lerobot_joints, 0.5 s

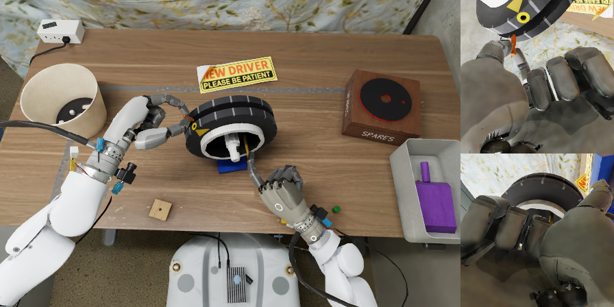R joints -81 -25 -17 -97 -134 -27 -43, 459 -100 111, 98 -4 -17, -15 -71 -69, 90, tips -51 -124 234, -48 -233 233, -9 -152 134, 12 -153 130, 32 -156 123. L joints 75 56 6 -134 -10 8 15, 491 95 288, 25 -85 -47, 97 24 8, 3, tips -47 161 223, -48 174 224, -23 155 128, -2 156 126, 18 165 120. Camera 163 4 823, 41 0 -91, 0 -100 0
{"right_j1.pos": -80.6, "right_j2.pos": -24.9, "right_j3.pos": -16.8, "right_j4.pos": -97.5, "right_j5.pos": -133.8, "right_j6.pos": -27.5, "right_j7.pos": -42.6, "right_grip.pos": 95, "right_thumb_x.pos": -51.5, "right_thumb_y.pos": -124.1, "right_thumb_z.pos": 234.0, "right_index_x.pos": -47.6, "right_index_y.pos": -233.2, "right_index_z.pos": 232.9, "right_middle_x.pos": -9.5, "right_middle_y.pos": -151.8, "right_middle_z.pos": 134.0, "right_ring_x.pos": 12.0, "right_ring_y.pos": -153.2, "right_ring_z.pos": 129.6, "right_little_x.pos": 32.1, "right_little_y.pos": -156.1, "right_little_z.pos": 123.2, "left_j1.pos": 75.2, "left_j2.pos": 56.0, "left_j3.pos": 5.7, "left_j4.pos": -133.7, "left_j5.pos": -9.7, "left_j6.pos": 7.9, "left_j7.pos": 14.5, "left_grip.pos": 4, "left_thumb_x.pos": -46.8, "left_thumb_y.pos": 161.3, "left_thumb_z.pos": 222.6, "left_index_x.pos": -48.2, "left_index_y.pos": 174.3, "left_index_z.pos": 223.9, "left_middle_x.pos": -23.1, "left_middle_y.pos": 155.5, "left_middle_z.pos": 127.6, "left_ring_x.pos": -2.2, "left_ring_y.pos": 156.3, "left_ring_z.pos": 126.0, "left_little_x.pos": 18.4, "left_little_y.pos": 164.5, "left_little_z.pos": 119.5}

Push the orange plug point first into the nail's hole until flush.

{"right_j1.pos": -80.1, "right_j2.pos": -24.6, "right_j3.pos": -17.5, "right_j4.pos": -95.9, "right_j5.pos": -134.1, "right_j6.pos": -28.1, "right_j7.pos": -42.7, "right_grip.pos": 97, "right_thumb_x.pos": -51.1, "right_thumb_y.pos": -124.9, "right_thumb_z.pos": 234.2, "right_index_x.pos": -47.4, "right_index_y.pos": -232.8, "right_index_z.pos": 233.0, "right_middle_x.pos": -9.5, "right_middle_y.pos": -151.8, "right_middle_z.pos": 134.0, "right_ring_x.pos": 12.0, "right_ring_y.pos": -153.2, "right_ring_z.pos": 129.6, "right_little_x.pos": 32.1, "right_little_y.pos": -156.1, "right_little_z.pos": 123.2, "left_j1.pos": 75.1, "left_j2.pos": 55.8, "left_j3.pos": 5.8, "left_j4.pos": -133.6, "left_j5.pos": -9.6, "left_j6.pos": 7.9, "left_j7.pos": 14.6, "left_grip.pos": 0, "left_thumb_x.pos": -46.8, "left_thumb_y.pos": 161.3, "left_thumb_z.pos": 222.7, "left_index_x.pos": -48.3, "left_index_y.pos": 174.4, "left_index_z.pos": 223.9, "left_middle_x.pos": -23.1, "left_middle_y.pos": 155.5, "left_middle_z.pos": 127.6, "left_ring_x.pos": -2.2, "left_ring_y.pos": 156.3, "left_ring_z.pos": 126.0, "left_little_x.pos": 18.4, "left_little_y.pos": 164.5, "left_little_z.pos": 119.5}
